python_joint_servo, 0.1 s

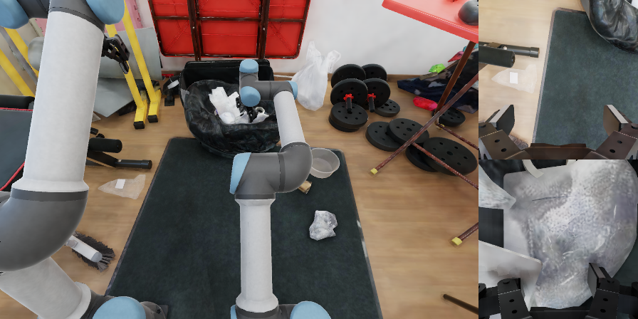R joints -178 -33 31 -94 -90 48, 866 -81 180, 10 1 -100, -72 -69 -8, 54. L joints -187 -79 42 -63 -90 -12, 548 315 603, 17 -2 -98, 7 -100 3, 85. Camera -55 -60 953, 64 1 -77, 2 -100 1
right.servo_j([-3.098, -0.578, 0.548, -1.642, -1.564, 0.846])
right.gripper.move(0.054)
left.servo_j([-3.266, -1.377, 0.725, -1.095, -1.570, -0.201])
left.gripper.move(0.085)

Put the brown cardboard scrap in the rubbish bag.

right.servo_j([-3.099, -0.582, 0.548, -1.642, -1.563, 0.846])
